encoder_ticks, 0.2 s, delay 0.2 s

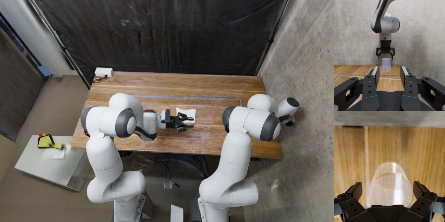R joints 1 34 -43 -117 33 139 -18, 454 -637 85, 1 -2 -100, -100 -1 -1, 85. L joints 14 21 -29 -139 -99 104 115, 418 -106 209, 1 -100 1, -100 -1 0, 37. Camera -157 7 1246, 53 3 -85, 5 -100 -1
2062,2431,1563,722,2427,3624,1849,85,2202,2291,1719,464,916,3232,3362,37

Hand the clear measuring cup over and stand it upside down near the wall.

2113,2342,1500,713,2342,3550,1906,85,2202,2291,1719,464,916,3232,3362,36
